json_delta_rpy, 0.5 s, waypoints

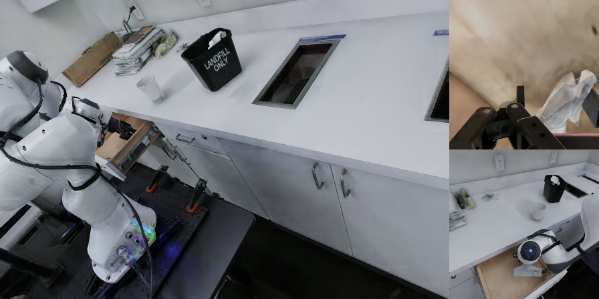R 373 540 -140, 34 -24 -91, 57 82 0, 58. Camera -19 -665 533, 41 63 -66, 51 -76 -41

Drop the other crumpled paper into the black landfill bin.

{"arm": {"position": {"x": -22.6, "y": 8.7, "z": 28.8}, "rotation": {"roll": 0.1, "pitch": 0.5, "yaw": 0.1}, "grip": 0.21}}
